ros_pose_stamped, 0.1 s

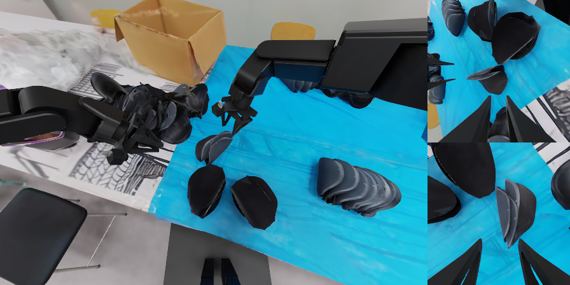R 503 -31 169, -28 26 -92, 79 62 -6, 48. L 412 186 204, -6 -69 -72, -44 66 -61, 20. Base. Camera 216 25 569, 50 0 -87, 0 -100 0
right_pose: {position: {x: 0.5030, y: -0.0305, z: 0.1691}, orientation: {x: -0.435, y: -0.879, z: -0.058, w: 0.187}}
right_gripper: {position: 0.0479}
left_pose: {position: {x: 0.4118, y: 0.1865, z: 0.2038}, orientation: {x: 0.197, y: -0.905, z: 0.359, w: 0.113}}
left_gripper: {position: 0.0203}
base: {forward: 0.0000, left: 0.0000, turn_left: 0.000}

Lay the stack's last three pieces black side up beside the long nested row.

right_pose: {position: {x: 0.5170, y: -0.0324, z: 0.1538}, orientation: {x: -0.447, y: -0.870, z: -0.040, w: 0.202}}
right_gripper: {position: 0.0481}
left_pose: {position: {x: 0.4115, y: 0.1866, z: 0.2038}, orientation: {x: 0.197, y: -0.905, z: 0.359, w: 0.114}}
left_gripper: {position: 0.0212}
